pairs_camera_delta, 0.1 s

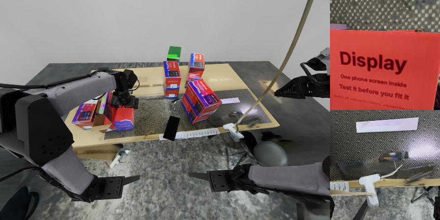R 472 -63 347, -6 9 99, 100 -3 6, 94. L -236 -19 568, -26 39 88, 96 7 25, 93. Camera 546, 2 -54 -84

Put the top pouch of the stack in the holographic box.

R: position x=+0 y=+0 z=+0 | L: position x=-3 y=-3 z=+3 rotation rx=+0.9 ry=-0.3 rz=+0.4 grip=+1
